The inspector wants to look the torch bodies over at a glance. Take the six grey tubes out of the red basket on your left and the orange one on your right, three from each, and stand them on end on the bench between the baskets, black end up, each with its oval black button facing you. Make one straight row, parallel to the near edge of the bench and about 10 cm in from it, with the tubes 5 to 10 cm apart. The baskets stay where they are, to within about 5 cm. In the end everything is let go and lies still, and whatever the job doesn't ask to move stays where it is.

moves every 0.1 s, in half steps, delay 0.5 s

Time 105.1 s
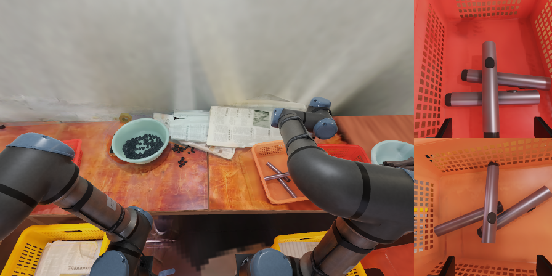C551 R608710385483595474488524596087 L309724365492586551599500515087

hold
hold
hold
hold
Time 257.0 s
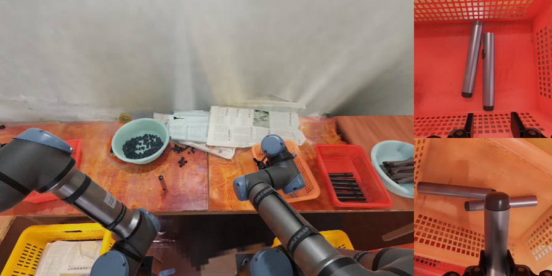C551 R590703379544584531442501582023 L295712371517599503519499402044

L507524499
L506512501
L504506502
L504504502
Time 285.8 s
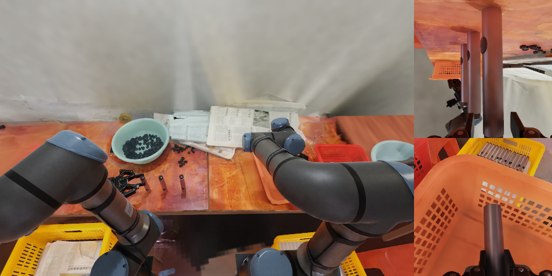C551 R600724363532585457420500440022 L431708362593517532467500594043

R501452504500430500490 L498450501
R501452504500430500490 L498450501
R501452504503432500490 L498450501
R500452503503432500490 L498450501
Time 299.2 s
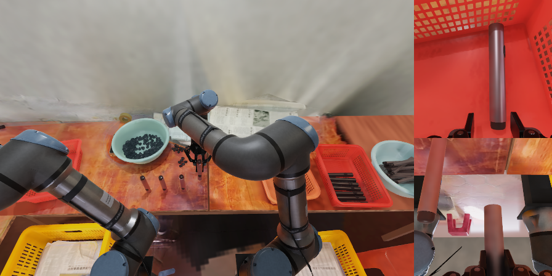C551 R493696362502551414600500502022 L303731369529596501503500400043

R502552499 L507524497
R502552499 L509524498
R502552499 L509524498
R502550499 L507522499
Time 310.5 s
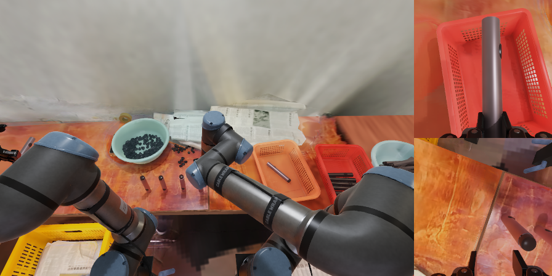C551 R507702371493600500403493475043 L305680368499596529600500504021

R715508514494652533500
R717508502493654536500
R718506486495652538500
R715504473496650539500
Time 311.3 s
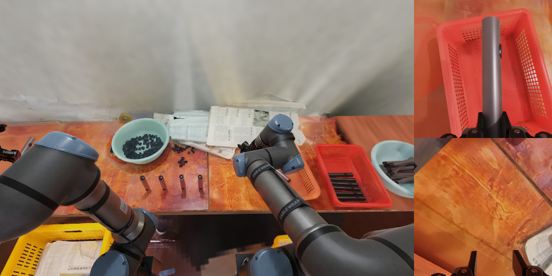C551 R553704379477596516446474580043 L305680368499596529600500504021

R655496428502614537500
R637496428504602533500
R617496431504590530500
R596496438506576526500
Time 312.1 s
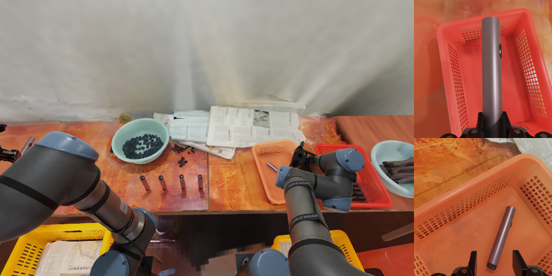C551 R595703368478589541548474583043 L305680368499596529600500504021

R508502491500508503500
R503502495
hold
hold
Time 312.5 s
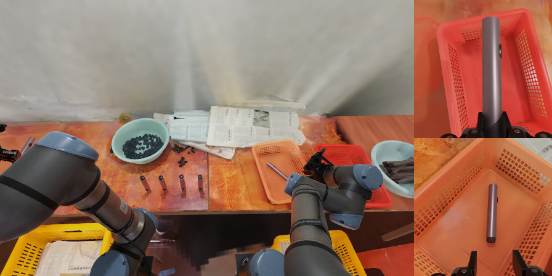C551 R606703361482586548573479565043 L305680368499596529600500504021

hold
hold
hold
hold
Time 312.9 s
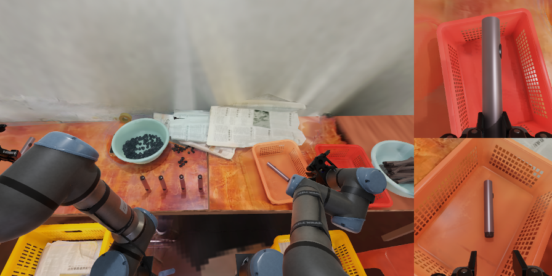C551 R607703360483586549575479563043 L305680368499596529600500504021

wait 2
R499510508
R495538529
R490574554
R480610578
R474634585
R467636580
R468616562
R476580540
R485550523
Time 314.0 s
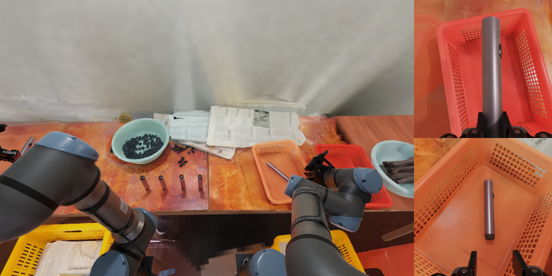C551 R606708364482585549575480563043 L305680368499596529600500504021

R492526512
R498512507
R500506503
hold
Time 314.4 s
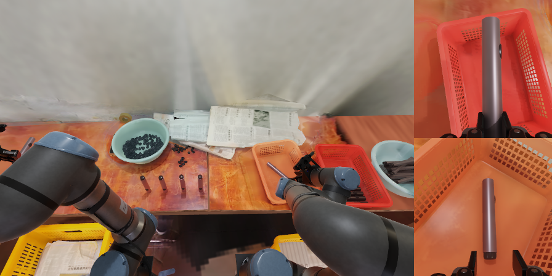C551 R602724373482585549575480563043 L305680368499596529600500504021

hold
hold
hold
L503502497500498497490
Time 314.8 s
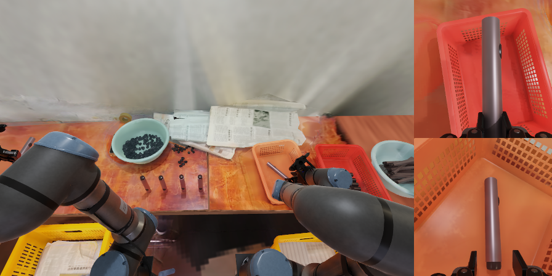C551 R601727375482585549575480563043 L305680368499596529600500504021

L516508495501494492490
L536518491502486483490
L563530485503474472490
L589542479504462461490
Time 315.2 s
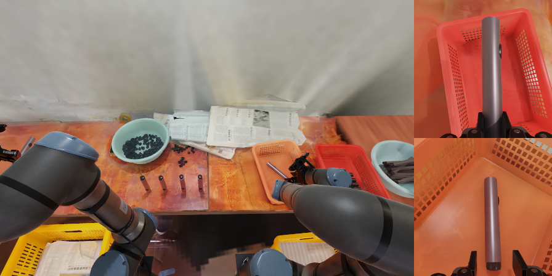C551 R601727375483586549575479563043 L305680368499596529600500504021

L616552475505450449490
L639558472504440438490
L661562470501430428490
L681562469499422419490
L696558472494414410490
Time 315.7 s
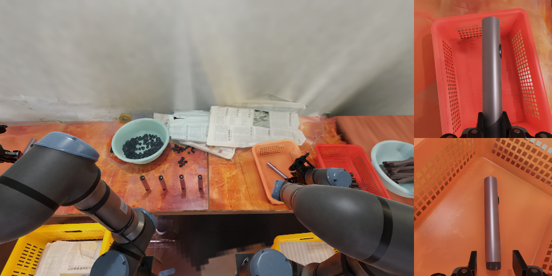C551 R601727375483586549575480563043 L310683367504595530599492511021

L708554473489410404490
L714548478484406397490
L718542483480404393490
L716534487476404388490
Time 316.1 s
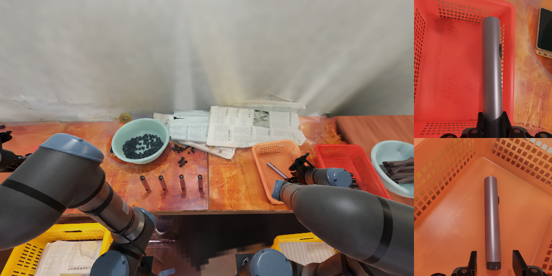C551 R601727375483586549575480563043 L327690364521591535588467535021

L711526494472404386490
L702518498468408384490
L690512503467412386490
L677508506465418387490
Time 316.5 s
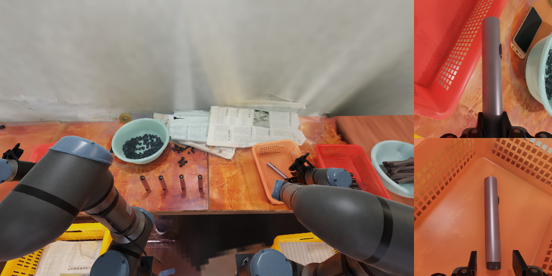C551 R601727375483586549575479563043 L352697361542580543549441564021

L660504510466424391490
L642502511465430397490
L624500513469438404490
L605500512472448415490
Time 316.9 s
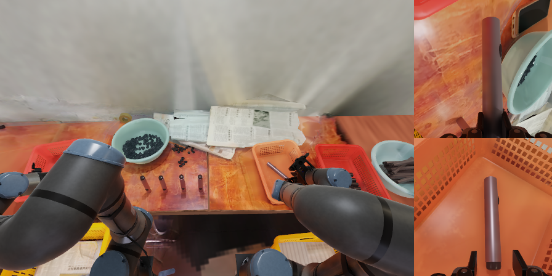C551 R601727375483586549575480563043 L374700360555564553497438578021

L587500512476456426490
L567500510481466441490
L548500508486476457490
L531500506490484472490
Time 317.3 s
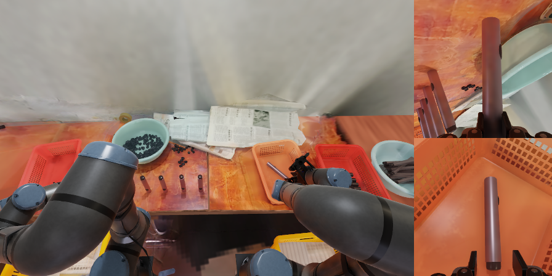C551 R601727375483586549575479563043 L394700361561546564448462576021

L518500503495492484490
L510500502498496491490
L506500501
hold
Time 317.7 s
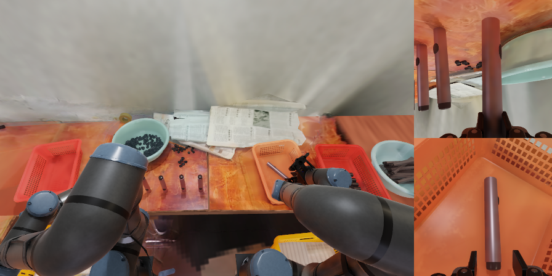C551 R601727375483586549575479563043 L406700362560533573425493566021

hold
hold
hold
hold
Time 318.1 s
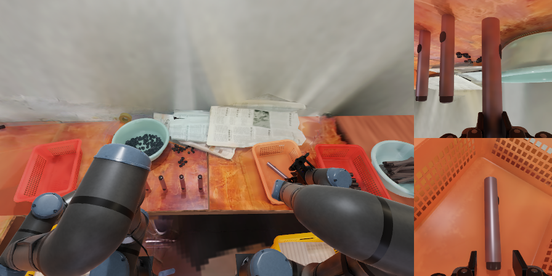C551 R601727375483586549575479563043 L408700363560530574422499563021

hold
R498510507 L500510500
R496518511 L500520500
R495526517 L500530500
R494530518 L500536500
R494530518 L500538500
R495528517 L498540501
R495526517 L498538501
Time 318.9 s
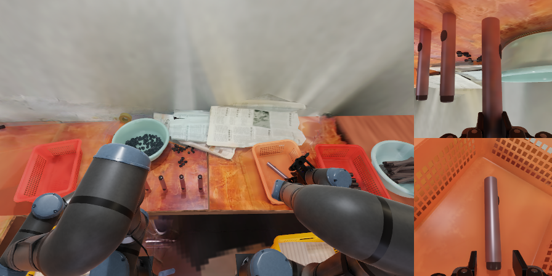C551 R601728375483586549575480563043 L409701363560530574422500563021

R497524515 L498538501
R497522513 L500532500
R497520513 L500528500
R498518510 L500522500
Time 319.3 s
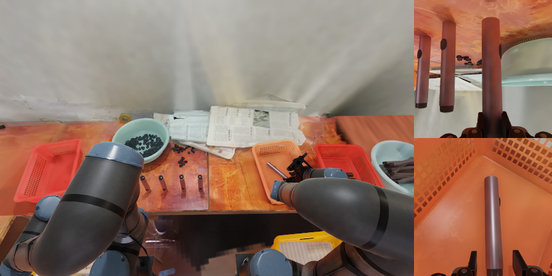C551 R600731377482586549575480563043 L409704363560530574422500563021

R498516510 L500518500
R498514510 L500512500
R499512508 L500508500
R499508506499502498460 L502506499
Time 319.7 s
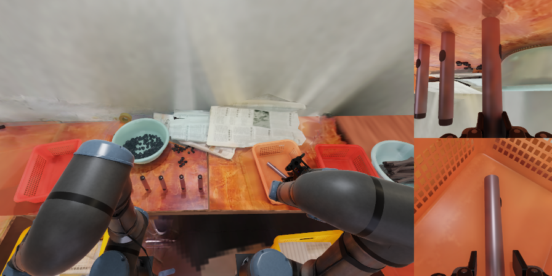C551 R600734378482586549575480563043 L408709363560530574422500563021

R501506504499502498460 L502504499
R500502503499502498460 L502504499498500501522
L502502499498500501522
R501500502500500500468 L502502499498500501522
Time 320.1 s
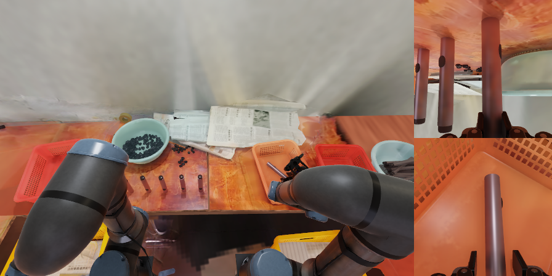C551 R599736379482586549575480563043 L408711363560529575422500563021

R501500502500500500478 L500502497498500501522
R501496502500500500478 L499500498488500510519
R500490500500500500478 L499502498475500520500
R500482500 L499502498463500530500
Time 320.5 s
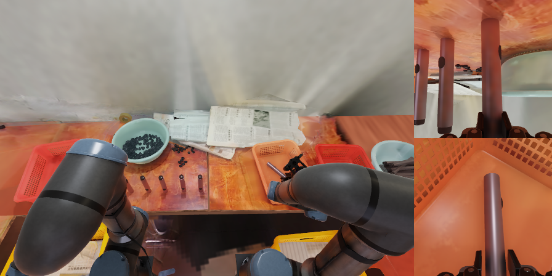C551 R599736380483586548576480562022 L408711363560529575422500562021

R500474500 L500502500455500536500
R500468500 L500502500452500539500
R500466500 L500500500450500540500
R500462500 L499500498449500542500
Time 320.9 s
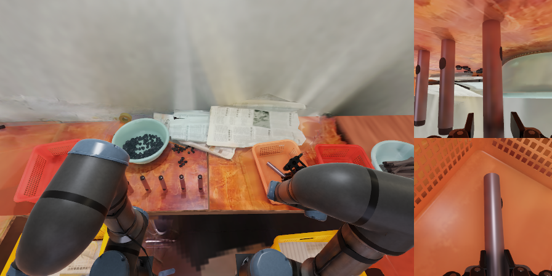C551 R599736380483586548576480562022 L408712363559532574422500562043

R500462500 L497498500450500543500
R500460500 L494496499448500544500
R500460500 L493496501448498544500
R500460500502502499490 L493496501450498543500
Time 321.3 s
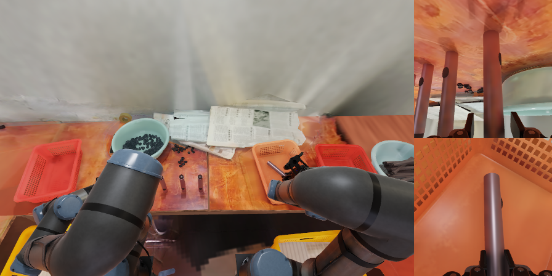C551 R599733380483586548576480562022 L409712362553554565422501563043

R500460500502504499490 L493494501451498545500
R500460500502508499490 L493494501451500545500
R500460500500508500490 L494494502450500543500
R500458500500510500490 L494494502450500543500
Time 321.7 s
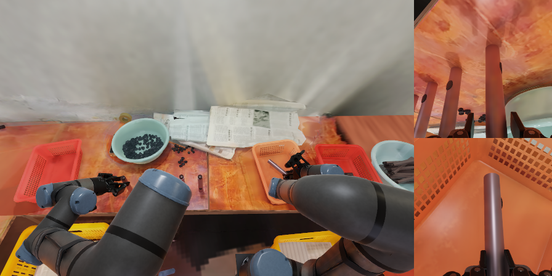C551 R599729380483586548576480562022 L409713362542576550422501563043

R500458500500510500490 L494494502450500543500
R500458500500510500490 L496494501450500543500
R500460500500510500490 L496494501450500543500
R500460500500510500490 L497494503462500533500
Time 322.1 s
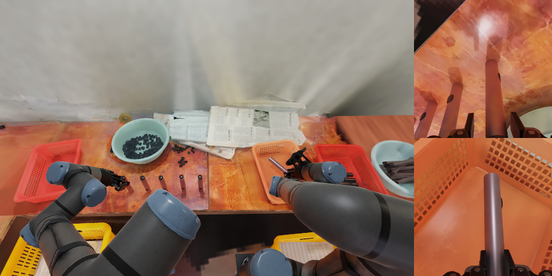C551 R599724380485586549577479560022 L408713361527591532422501563043

R500460500500510500490 L497494503475500523500
R500460500501510502490 L498496504486500514460
R500460500501510502490 L500496503493500508460
R500460500501510502490 L500498503497500505460
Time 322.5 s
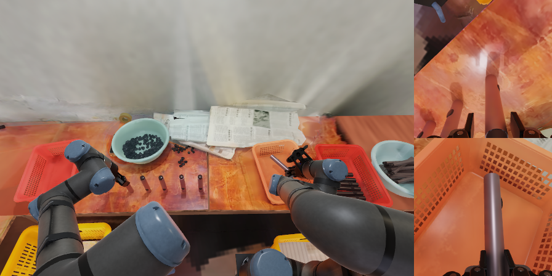C551 R599720380487586549579479557022 L408713361510599511422501562043

R500460500500510500490
R500458500500510500490 L500494503498502501470
R500458500502510499490 L500492503500502500478
R500458500502510499490 L500492500502474499478
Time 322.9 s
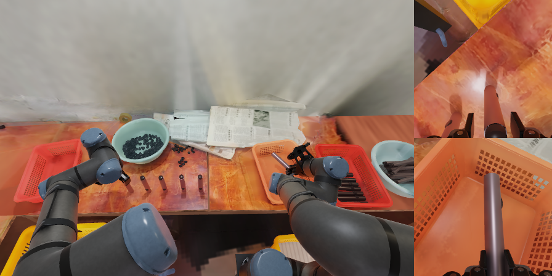C551 R600716380489586550582479554022 L407712361502600501422501562043

R500460500502510499490 L500494500502446499478
R500460500500510500490 L500496500502404499490
R500460500500510500490 L500498500502372499490
R500460500500510500490 L500498500502348499490
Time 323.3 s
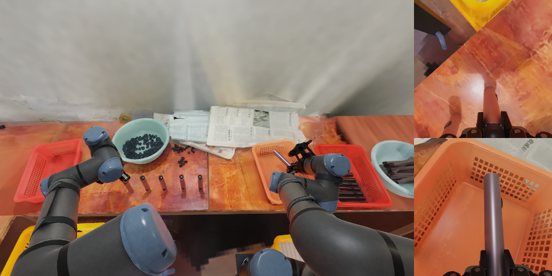C551 R600711380491586550584480551022 L407712361500600500422500562022

R500460500500510500490 L500498500502336499490
R500460500500510500490 L500498500500330500490
R500460500500510500490 L499498498500326500490
R500460500500510500490 L497500500500326500490
